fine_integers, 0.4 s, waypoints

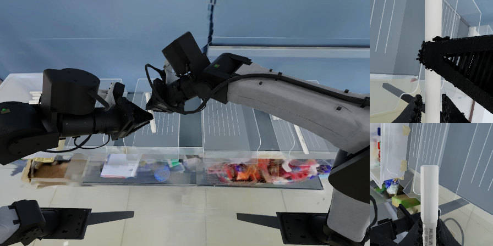R 308 98 189, 5 77 -64, 16 -64 -76, 12. L 263 100 196, 43 -64 -64, 17 -63 75, 20. Camera 46 -13 560, 49 2 -87, 2 -100 -1
30765,9831,18874,-22593,-1498,-1437,1246,26315,9968,19639,22538,4356,4288,1990

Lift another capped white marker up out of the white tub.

30400,5953,18622,-23345,-1352,-1509,0,25948,14076,20768,22520,5366,4560,1894
